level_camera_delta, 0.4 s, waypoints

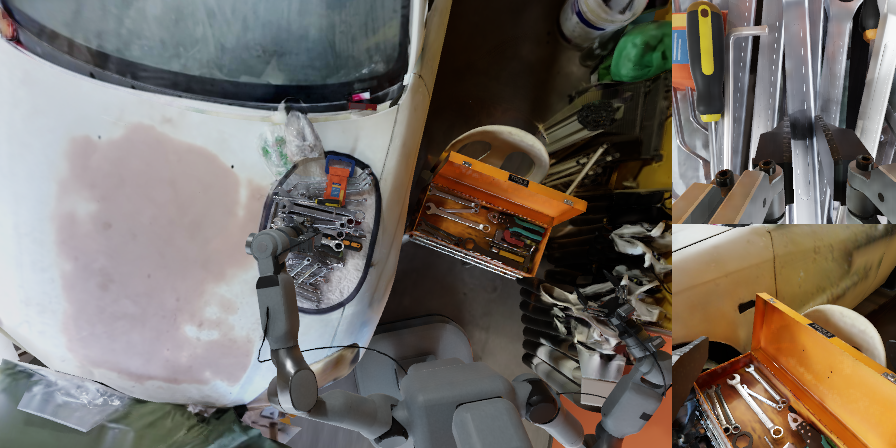R 757 1360 -91, -49 26 83, 86 1 51, 100. L -79 1416 76, 27 92 27, -11 31 -95, 15. Camera 1492, 0 100 5, 100 0 0

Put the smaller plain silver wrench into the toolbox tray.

L501464504502500500485
